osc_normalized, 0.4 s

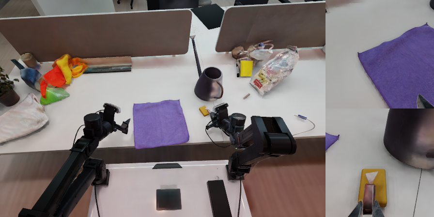R 300 -255 55, 84 36 -40, 40 -92 0, 11. L 248 215 146, 79 -40 -47, -45 -89 -1, 88. Camera -194 7 847, 57 0 -82, -3 -100 -3

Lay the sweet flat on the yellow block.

[0.184, 0.078, -0.140, -0.001, 0.005, -0.013, 1.00, 0.000, 0.003, -0.002, 0.000, 0.000, 0.000, -1.00]
